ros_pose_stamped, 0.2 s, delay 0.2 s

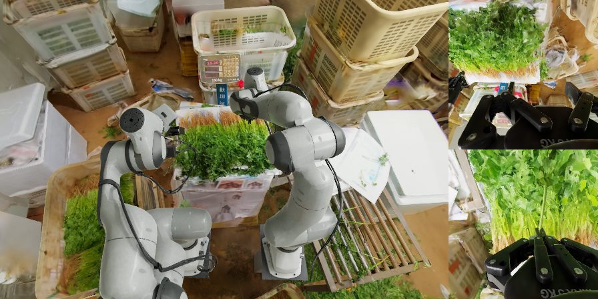R 581 -75 217, -1 -1 -100, -2 100 -1, 3. L 348 280 441, 47 -2 -88, -1 100 -3, 88. Camera -183 29 1231, 50 2 -87, 2 -100 -2
right_pose: {position: {x: 0.5809, y: -0.0748, z: 0.2169}, orientation: {x: 0.010, y: -1.000, z: 0.004, w: 0.005}}
right_gripper: {position: 0.0026}
left_pose: {position: {x: 0.3482, y: 0.2799, z: 0.4407}, orientation: {x: -0.011, y: 0.970, z: -0.015, w: 0.243}}
left_gripper: {position: 0.0876}

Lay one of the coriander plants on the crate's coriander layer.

right_pose: {position: {x: 0.5887, y: -0.0607, z: 0.1789}, orientation: {x: 0.010, y: -1.000, z: 0.003, w: 0.003}}
right_gripper: {position: 0.0002}
